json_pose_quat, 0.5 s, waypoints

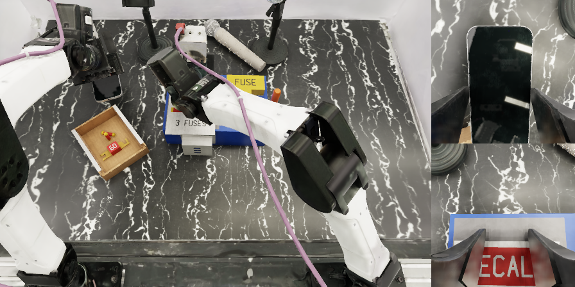R 471 57 100, 87 -3 -50, -5 -100 -3, 50. L 494 297 92, 63 15 -76, 30 -95 5, 71. Camera -2 1 717, 42 0 -91, 0 -100 0
{"right": {"position": [0.471, 0.057, 0.100], "rotation": [0.001, 0.865, -0.027, 0.501], "gripper": 0.050}, "left": {"position": [0.494, 0.297, 0.092], "rotation": [0.027, -0.927, -0.152, -0.342], "gripper": 0.071}}

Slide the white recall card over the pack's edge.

{"right": {"position": [0.417, 0.055, 0.095], "rotation": [0.003, 0.879, -0.012, 0.477]}, "left": {"position": [0.495, 0.297, 0.093], "rotation": [0.025, -0.926, -0.153, -0.344], "gripper": 0.029}}
